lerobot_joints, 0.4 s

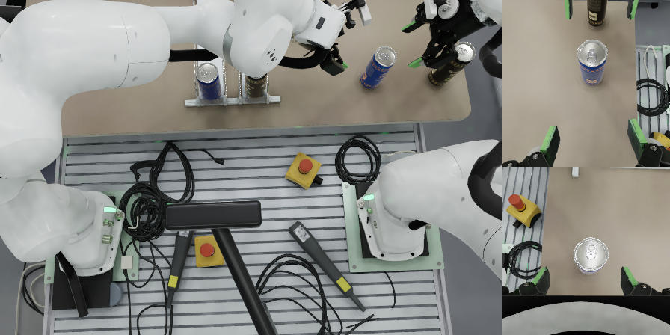R joints 10 -45 -27 -157 13 111 -104, 308 -400 179, 0 49 -87, 100 3 1, 80. L joints -58 13 -6 -114 -26 158 41, 307 -245 179, 8 -58 -81, -99 -14 1, 80. Camera -142 -24 992, 23 -2 -97, -5 -100 1
{"right_j1.pos": 10.2, "right_j2.pos": -45.4, "right_j3.pos": -26.9, "right_j4.pos": -157.4, "right_j5.pos": 12.5, "right_j6.pos": 110.5, "right_j7.pos": -104.1, "right_grip.pos": 91, "left_j1.pos": -57.7, "left_j2.pos": 13.3, "left_j3.pos": -6.4, "left_j4.pos": -114.0, "left_j5.pos": -25.6, "left_j6.pos": 158.4, "left_j7.pos": 41.0, "left_grip.pos": 91}

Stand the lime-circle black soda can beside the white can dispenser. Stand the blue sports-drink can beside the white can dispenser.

{"right_j1.pos": 8.1, "right_j2.pos": -40.4, "right_j3.pos": -33.8, "right_j4.pos": -152.0, "right_j5.pos": 8.2, "right_j6.pos": 107.2, "right_j7.pos": -110.8, "right_grip.pos": 92, "left_j1.pos": -61.7, "left_j2.pos": 21.9, "left_j3.pos": -3.8, "left_j4.pos": -102.2, "left_j5.pos": -19.2, "left_j6.pos": 156.0, "left_j7.pos": 33.2, "left_grip.pos": 91}
